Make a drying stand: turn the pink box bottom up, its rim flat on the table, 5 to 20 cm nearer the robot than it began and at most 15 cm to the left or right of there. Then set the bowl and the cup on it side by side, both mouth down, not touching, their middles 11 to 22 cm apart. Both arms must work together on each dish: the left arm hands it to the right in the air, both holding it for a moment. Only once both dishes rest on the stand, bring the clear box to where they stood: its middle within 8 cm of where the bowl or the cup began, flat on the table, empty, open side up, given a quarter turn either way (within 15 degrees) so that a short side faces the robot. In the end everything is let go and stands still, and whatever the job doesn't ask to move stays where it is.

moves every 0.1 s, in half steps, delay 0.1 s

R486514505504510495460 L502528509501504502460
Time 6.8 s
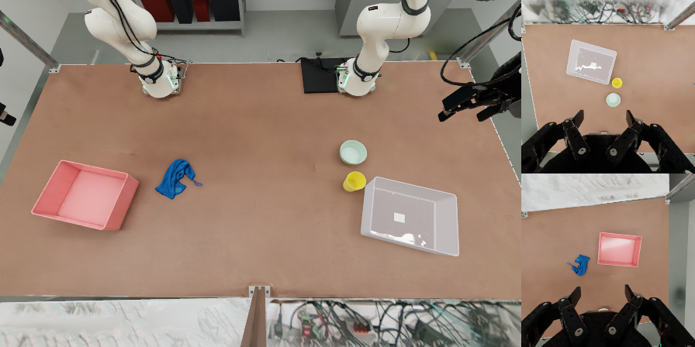C570 R342611319496600501400496508089e357570432 L614615325498600500400498500089e620569441

R474530509507518490460 L505558516501506504460
R455552516513532480460 L507602530500512507460
R441570522516544471464 L510634543500518510466
R430582527518552467480 L512654559498520514481
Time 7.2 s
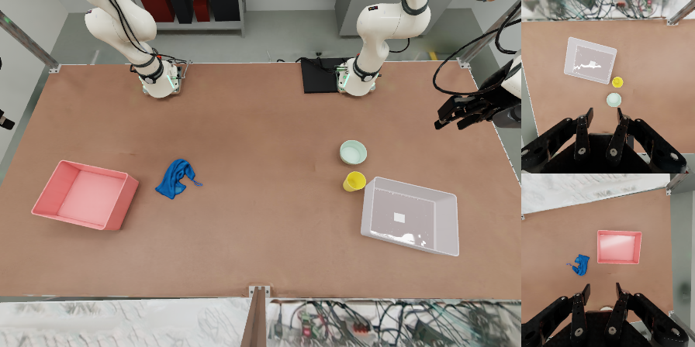C570 R338615320501600504401500516053e356570431 L614625325498600502400498503050e620569442

R424588529521556464487 L513664570496522515490
R428588531521558464500 L512666576496522515500
R432586529522558463500 L510666577496522515500
R434584529522560463500 L506664575496522515500
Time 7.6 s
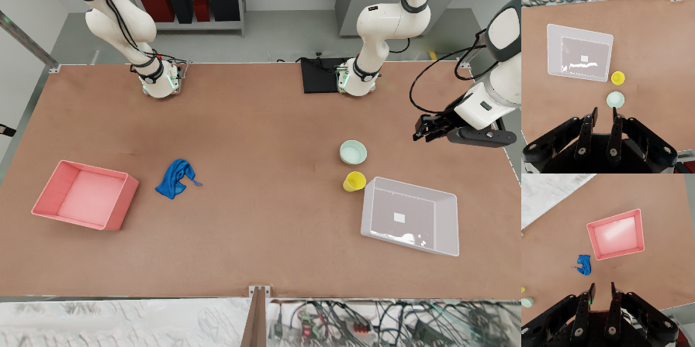C570 R325629325519598511411513543036e351572427 L616651332493600505401493513035e621568447

R433582528521560462500 L506664571496522515500
R433582528520560463500 L508662567495520516500
R432582526521558464500 L508660564495520516500
R434580525522558463500 L507662560496520515500
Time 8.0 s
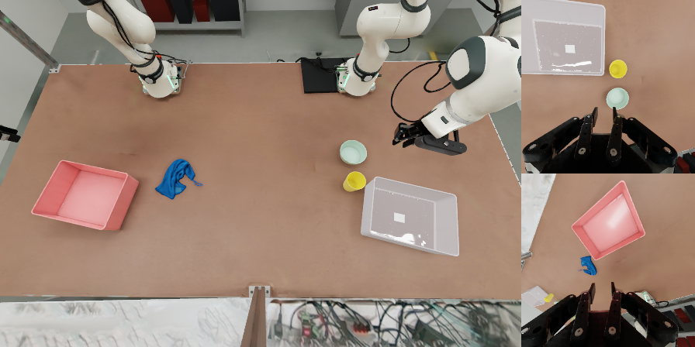C570 R313643329540591512431522569036e344575422 L618677341488599507404486524035e622567449

R435578524522558463500 L504664552498518514500
R433578520522558463500 L499656538498516511500
R430580520521560462500 L495646526499512508500
R430578520521560462500 L491616512498508507500
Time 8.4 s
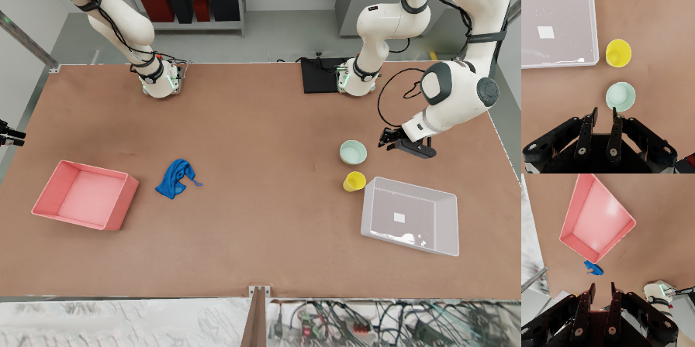C570 R301657333558581506458523588036e336580416 L619701350482598508407481532035e622568444

R428578521521558462500 L487590502498506504500
R427578520522558463500 L486552495
R426578518522558463500 L487522492
R434596515521554464500 L488504491
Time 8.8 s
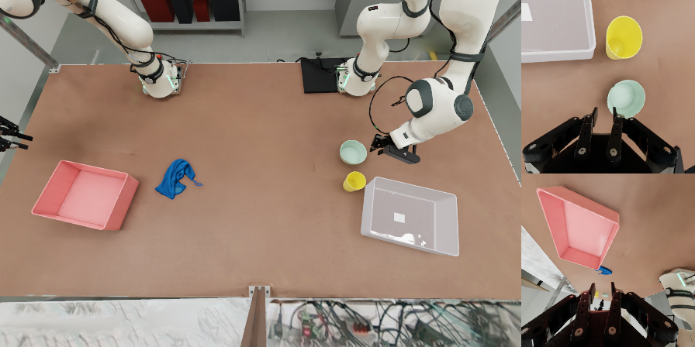C570 R290671338572570495490518598036e326587412 L618716353482598510408480534035e622570434

R440612510519550466500 L490494490494500502500
R464620502514536475500 L490492490494500502500
R484622495510524483500 L491492492495500504500
R498600487506514491500 L492494496
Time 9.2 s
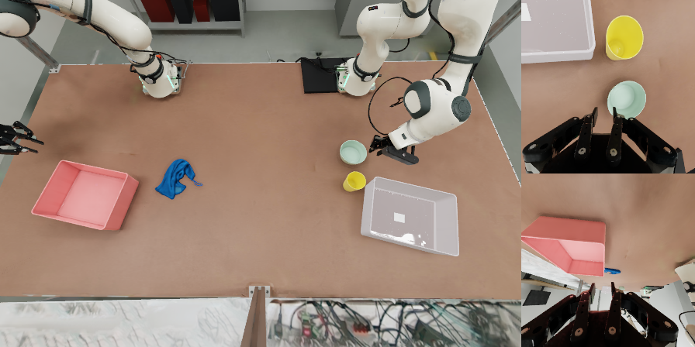C570 R281689342579559483515509598036e316596409 L618716352482598509408480534035e622571433

R507576480502508496500 L496494498
R506538481 L499494498
R501512482 L500494500
R498496484 L500496500
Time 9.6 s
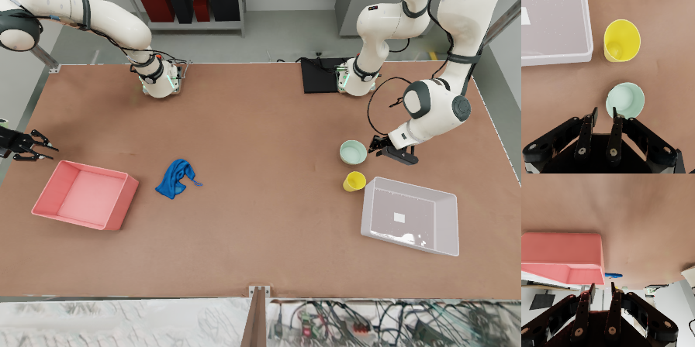C570 R282702341580557482519505598036e313603405 L617716351481598508409479535035e622571433

R496490485 L501496502
R496490485 L501496502
R496490485
R497492490 L501500504
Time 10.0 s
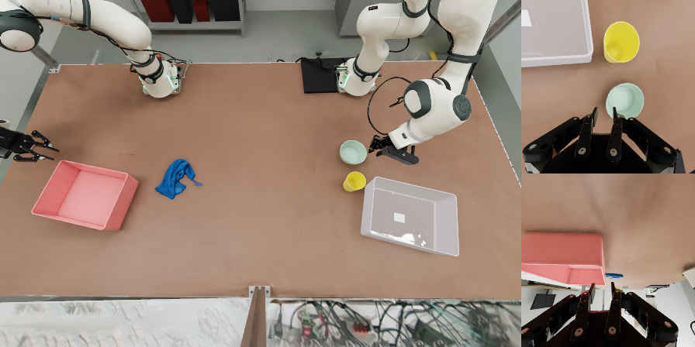C570 R282702340580556481519505598036e313603405 L617716351480598507409479535035e622571434

R498492494 L501500504
R499494498 L501502504
L499502506
L499502506
